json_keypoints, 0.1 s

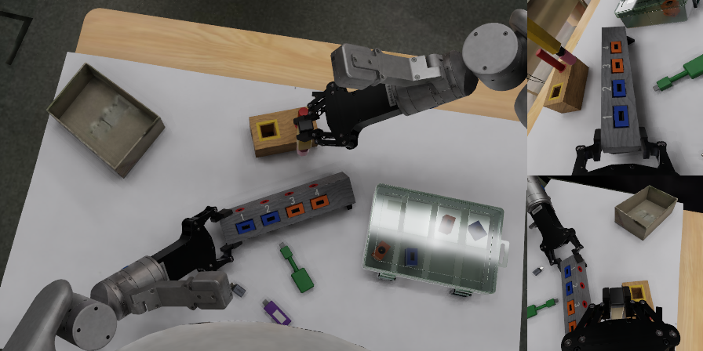R 405 6 175, -28 78 -56, 94 34 0, 16. L 266 98 42, 64 -58 -50, -76 -42 -50, 44. Camera 134 17 944, 24 4 -97, 18 -98 0
{"right": {"points": [438.0, -88.3, 241.5, 388.0, -0.4, 174.5, 421.8, 11.7, 174.7]}, "left": {"points": [188.5, 168.1, 101.9, 241.5, 85.1, 26.2, 290.2, 111.7, 58.2]}}

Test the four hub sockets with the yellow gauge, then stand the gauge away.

{"right": {"points": [452.2, -59.9, 240.7, 408.9, 30.9, 174.5, 427.7, 37.7, 174.6]}, "left": {"points": [188.7, 168.3, 101.8, 258.3, 94.3, 37.2, 273.5, 102.6, 47.2]}}
